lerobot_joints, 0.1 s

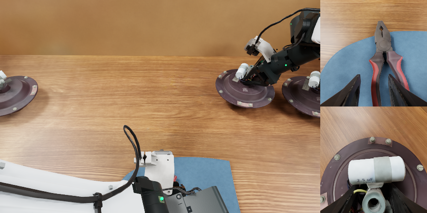R joints -11 136 113 -51 -34 -61, 527 -253 88, 33 51 -79, 82 -57 -2, 38. L joints -72 95 42 -26 -40 -70, 189 16 53, 66 5 -75, 5 -100 -3, 37. Camera 1 -1 531, 67 3 -74, 3 -100 -1
{"right_j1.pos": -10.9, "right_j2.pos": 135.7, "right_j3.pos": 113.5, "right_j4.pos": -51.4, "right_j5.pos": -34.4, "right_j6.pos": -60.5, "right_grip.pos": 41, "left_j1.pos": -72.2, "left_j2.pos": 95.4, "left_j3.pos": 42.3, "left_j4.pos": -25.8, "left_j5.pos": -40.3, "left_j6.pos": -69.9, "left_grip.pos": 40}

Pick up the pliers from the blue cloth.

{"right_j1.pos": -10.6, "right_j2.pos": 134.3, "right_j3.pos": 113.5, "right_j4.pos": -50.6, "right_j5.pos": -35.4, "right_j6.pos": -60.5, "right_grip.pos": 0, "left_j1.pos": -72.2, "left_j2.pos": 95.4, "left_j3.pos": 42.3, "left_j4.pos": -25.8, "left_j5.pos": -40.3, "left_j6.pos": -69.9, "left_grip.pos": 39}
